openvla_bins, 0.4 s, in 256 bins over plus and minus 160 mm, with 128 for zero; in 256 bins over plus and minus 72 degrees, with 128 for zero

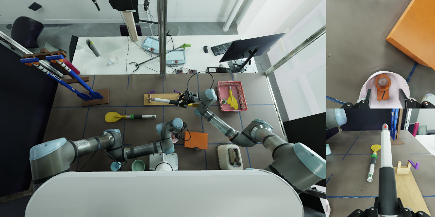R 124 -52 1130, -78 20 60, 1 -95 32, 37. L 107 248 1183, 0 46 89, 47 78 -41, 57. Camera 1276, -1 -32 -95

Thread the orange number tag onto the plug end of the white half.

128 128 128 128 128 128 0 128 139 149 128 128 126 163
